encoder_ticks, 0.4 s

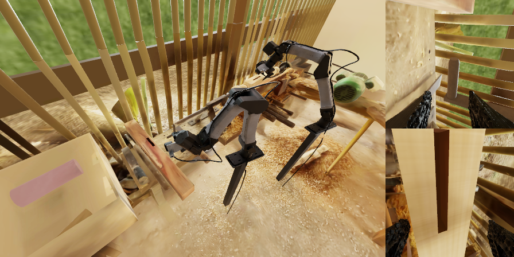R joints 23 123 129 -70 3 -86, 467 -114 205, 40 11 -91, 86 29 42, 84. L joints 80 98 40 20 55 -58, 203 651 106, 89 29 -35, 33 13 94, 42. Camera -358 780 723, 66 -28 -70, -39 -92 0
2313,3453,3511,1249,2087,1070,84,2958,3167,2508,2271,2679,1390,42

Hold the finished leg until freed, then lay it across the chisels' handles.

2299,3499,3576,1186,2070,1064,83,2926,3212,2537,2343,2622,1345,42
